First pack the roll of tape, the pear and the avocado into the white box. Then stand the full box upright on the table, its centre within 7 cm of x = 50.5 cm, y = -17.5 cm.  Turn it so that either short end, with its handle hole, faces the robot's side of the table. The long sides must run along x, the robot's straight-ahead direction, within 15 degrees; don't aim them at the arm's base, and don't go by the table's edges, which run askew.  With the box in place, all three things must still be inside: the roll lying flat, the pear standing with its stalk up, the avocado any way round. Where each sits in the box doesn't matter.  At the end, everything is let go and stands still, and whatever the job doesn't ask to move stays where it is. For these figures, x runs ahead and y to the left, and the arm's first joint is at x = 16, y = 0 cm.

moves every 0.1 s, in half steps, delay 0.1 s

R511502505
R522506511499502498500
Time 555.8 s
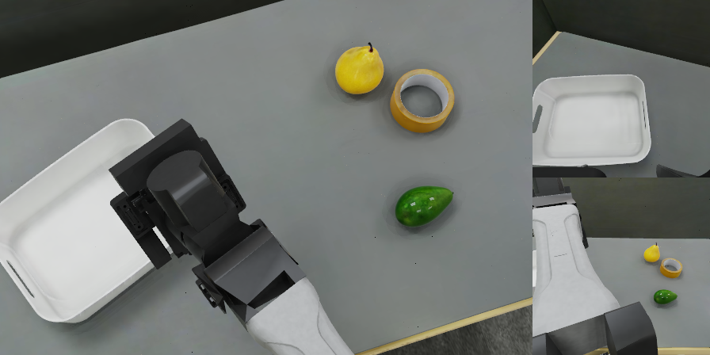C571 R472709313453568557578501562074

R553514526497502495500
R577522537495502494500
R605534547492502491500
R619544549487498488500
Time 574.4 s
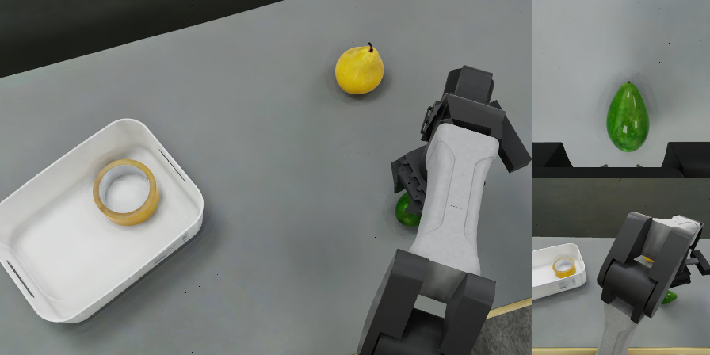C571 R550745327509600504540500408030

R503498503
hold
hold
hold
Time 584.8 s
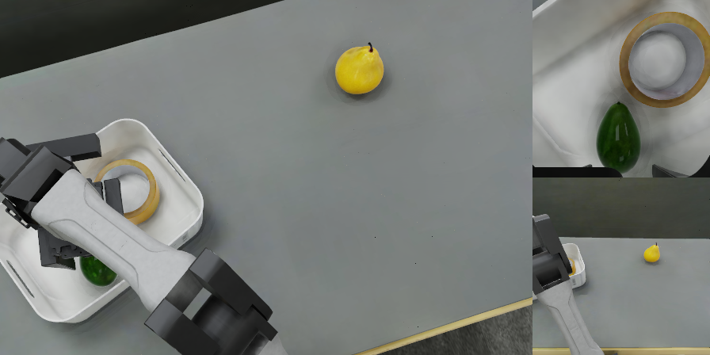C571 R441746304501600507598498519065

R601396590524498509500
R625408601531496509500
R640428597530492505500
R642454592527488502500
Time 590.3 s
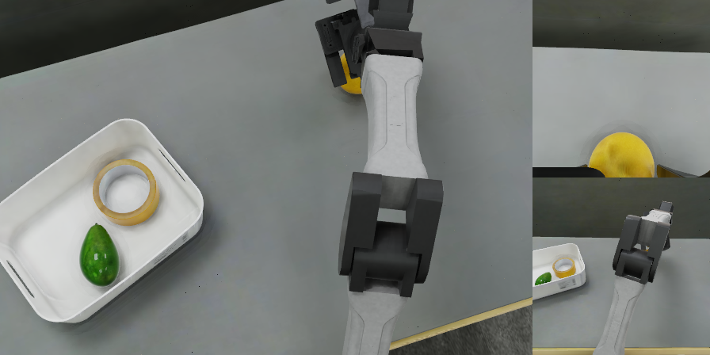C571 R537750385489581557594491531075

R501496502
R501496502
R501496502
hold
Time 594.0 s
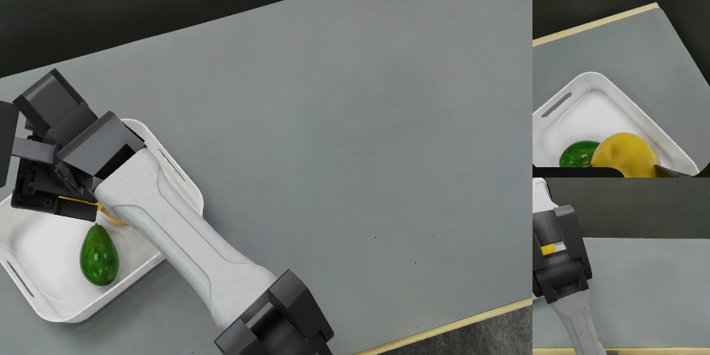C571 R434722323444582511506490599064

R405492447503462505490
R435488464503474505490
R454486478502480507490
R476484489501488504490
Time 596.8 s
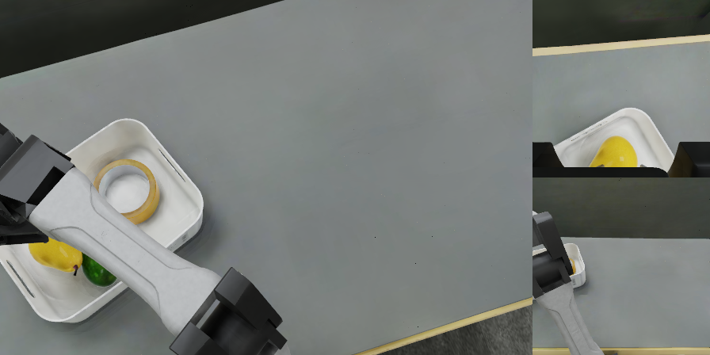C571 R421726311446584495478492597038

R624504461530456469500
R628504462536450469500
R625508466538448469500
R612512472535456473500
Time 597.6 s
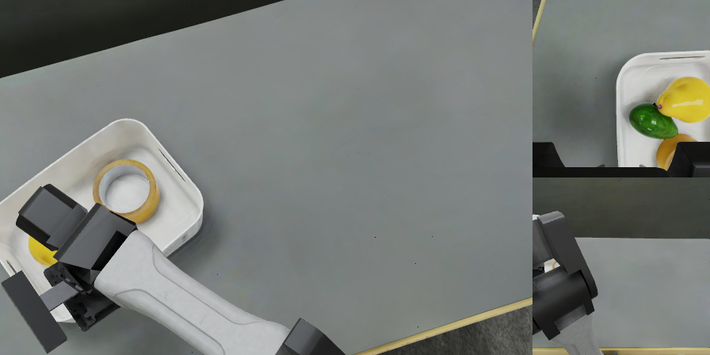C571 R453734297474597497439486578037

R520492504511496497500
R513490504508498500500
R514490502506500500500
R512492501506500500500
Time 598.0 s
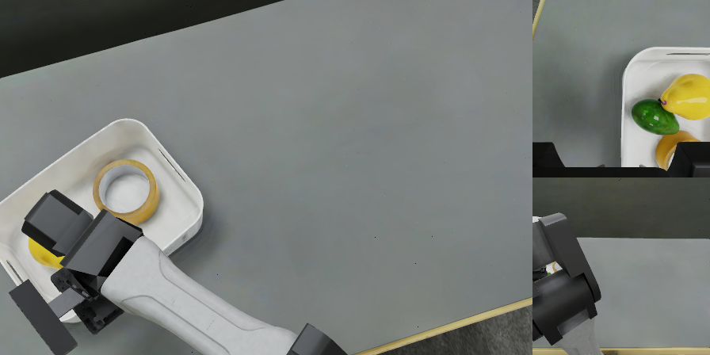C571 R455734297475597499436485576037

R512492501506500500500
R510492501
R506494502
hold
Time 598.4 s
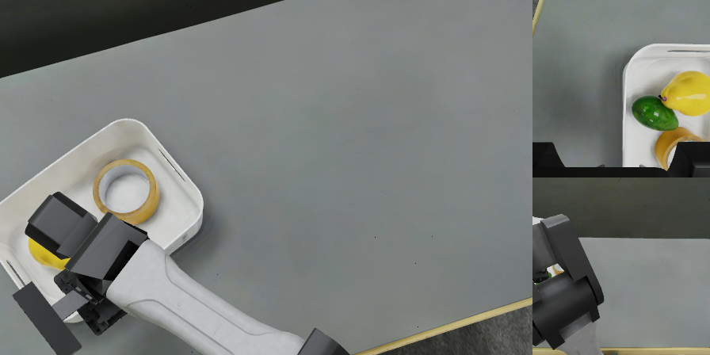C571 R456733297475597501436483575037

hold
hold
hold
R494498500497508503537
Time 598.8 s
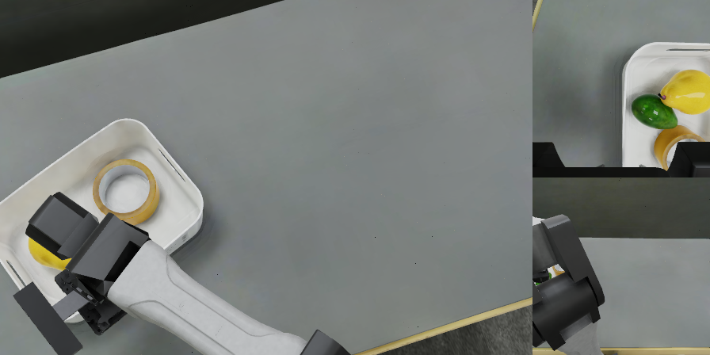C571 R456733298476597502436483575037

R487494500492514506537
R476488503483534514523
R464482508477552520500
R454478509471572533500
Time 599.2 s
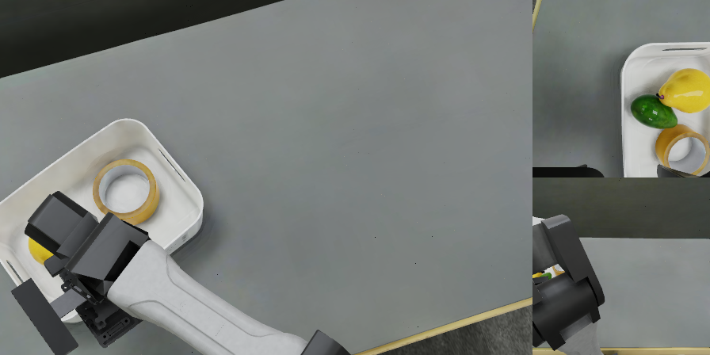C571 R455731297473596502442482579075

R455484512466586538500
R462486508462594543500
R466486503462596545500
R474486495466596546500
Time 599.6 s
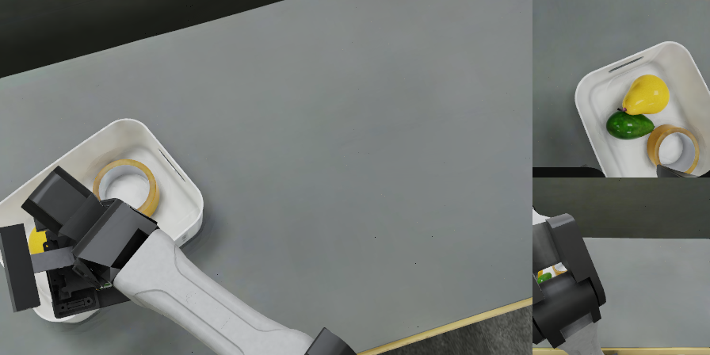C571 R447728301453588508480481596074

R479482492469596547500
R483482495475588543500
R485486500479580536500
R485494500483562524500
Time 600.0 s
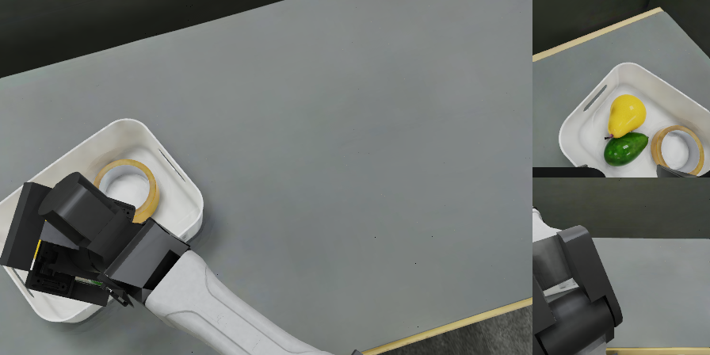C571 R442724303437573525527490596074

R488498499485546514500
R496500501490530507500
R499500502493518504500
R501502502495512503500
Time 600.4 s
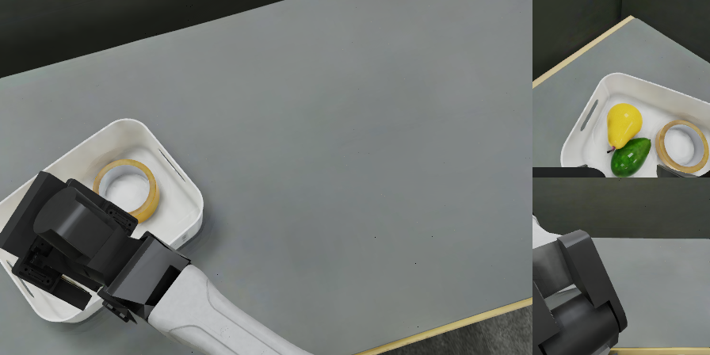C571 R440723302437570535546497589074

R499502502495508503500
R500502500495506503500
hold
hold
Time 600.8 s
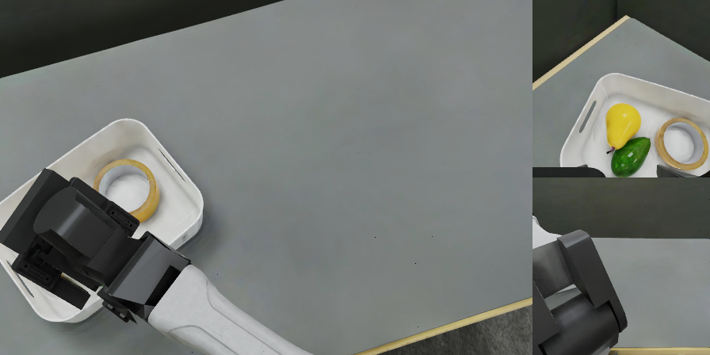C571 R440723303438570536549499587074

hold
hold
hold
R492506506
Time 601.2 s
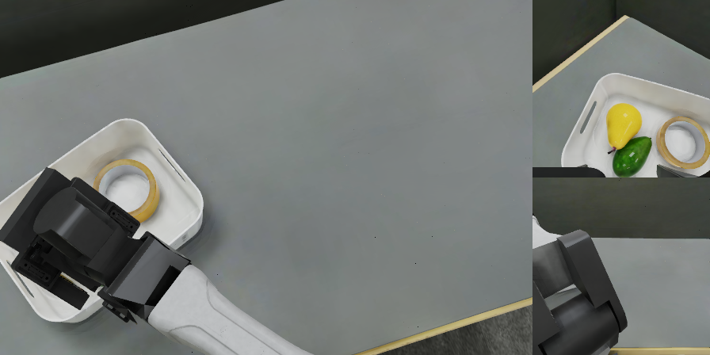C571 R439723302438570536550500587074

R482512511498502499500
R462532522
R444552534
R437572538
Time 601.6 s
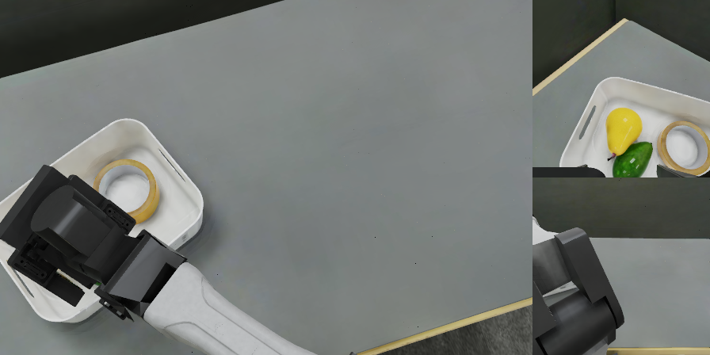C571 R437726304437569536551501586074

R435576535
R448576527
R461580518
R479572508
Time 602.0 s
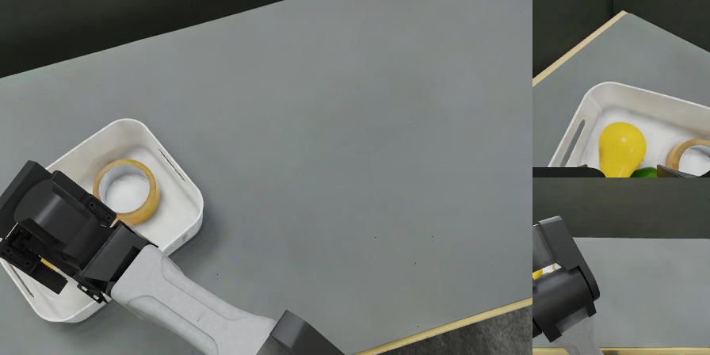C571 R428737310437568537551501586074

R494576498496498493500
R500568494496498493500
R500558494496498493500
R500544494496498493500
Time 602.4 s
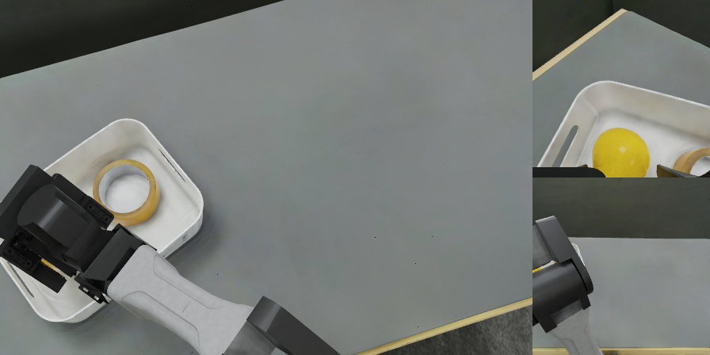C571 R426744311436567537551501586074

R499534496496498493500
R499530496498498493500
R499528496498498493500
R499528496498498493500
R499530496498498493500
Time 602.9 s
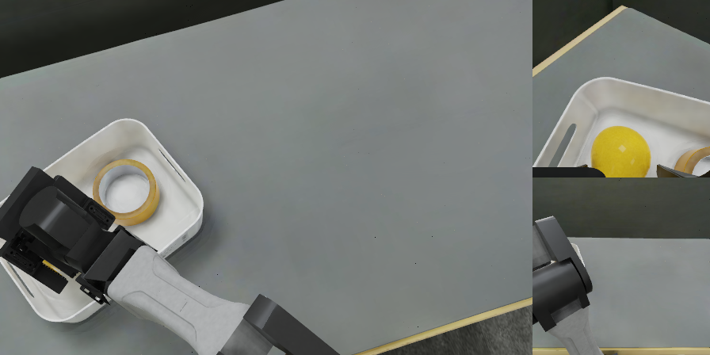C571 R426746311437568537551501586074

R499524496497498495500
R499512498
hold
hold
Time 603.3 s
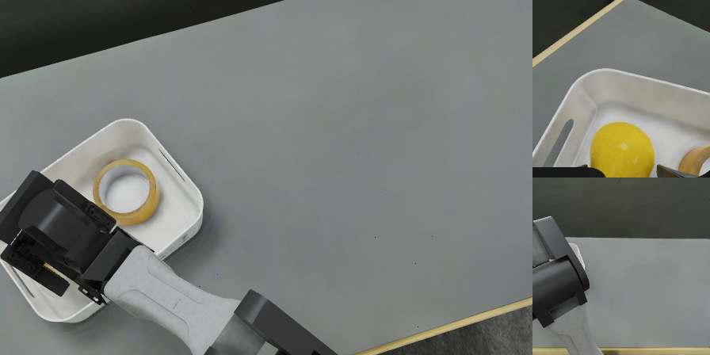C571 R426749311438570536551501586074

hold
R500500500500500500493
R500500500501498498493
R500498500501498498487
R499498502502498501487
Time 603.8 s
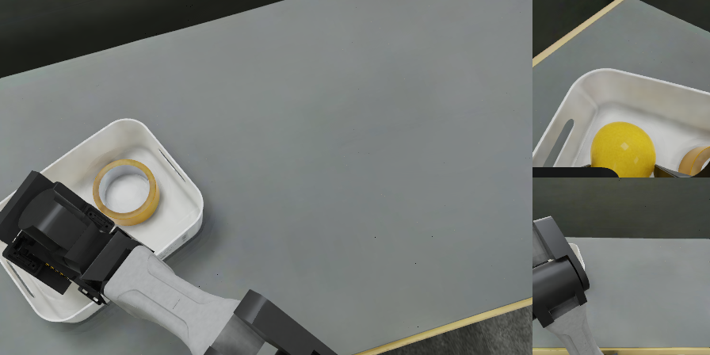C571 R426749311438570536551501586066

R499488502502500501487
R500478500500500500487
R499468502500500500487
R499460502502500501493
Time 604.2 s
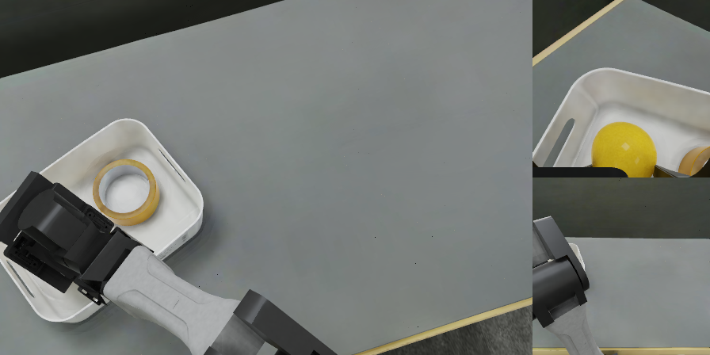C571 R426749310439571535551501586061

R494460505503500503493
R492460506505500506493
R492460506505500506490
R491462508504500507490
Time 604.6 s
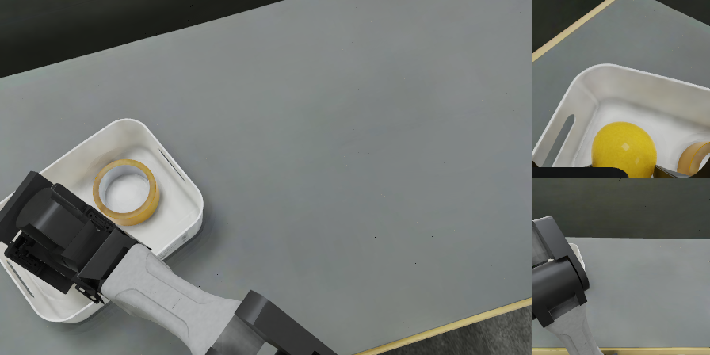C571 R427749310440572534550501586061

R491462508506500508490
R490462507506500508490
R491462508504500507490
R492464506505500506490
R494472505505500506490
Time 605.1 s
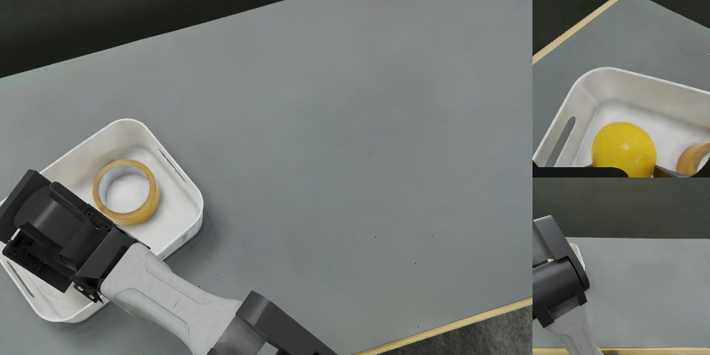C571 R427747310440572535550501586061

R497484503
hold
hold
hold
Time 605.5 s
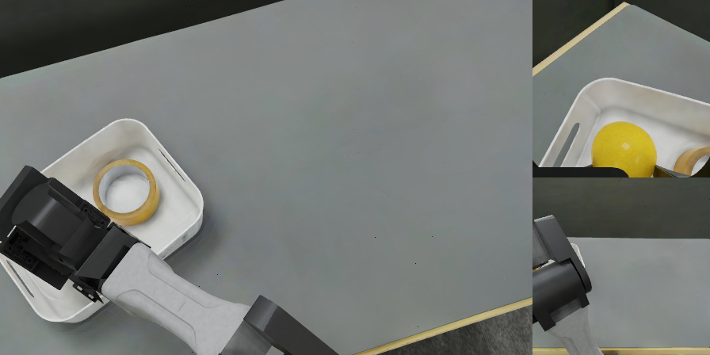C571 R426744311438570536550500586061

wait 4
R502490501
R502478501
R508440502500504500490
R515406506501510502490
R539378524505528506490
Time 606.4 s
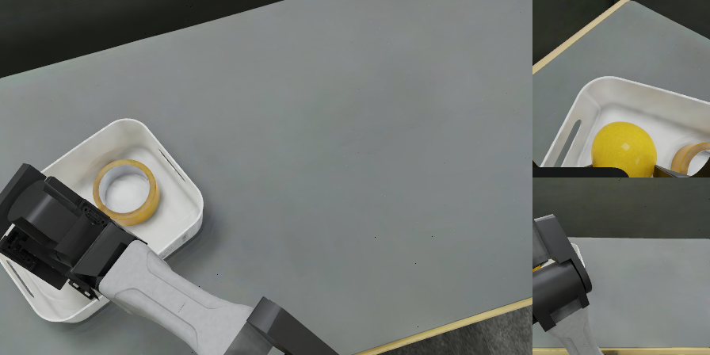C571 R427741310441573535551500586061

R560366538505544510490
R592398550502564507490
R614432565500580506490
R628474567497588503490
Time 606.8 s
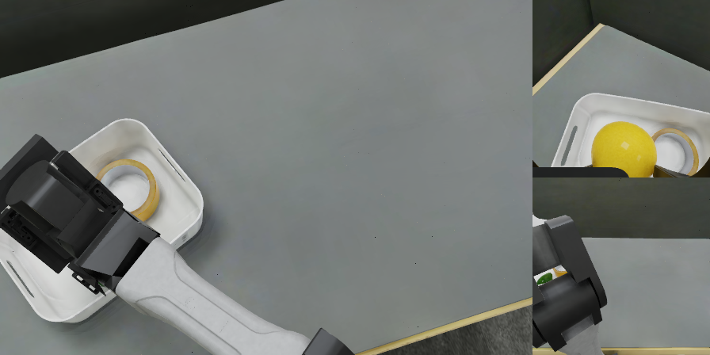C571 R437721314447570548566499575061

R633496566497592503490
R638516561497594503490
R644534555495594503490
R646548551494594500490
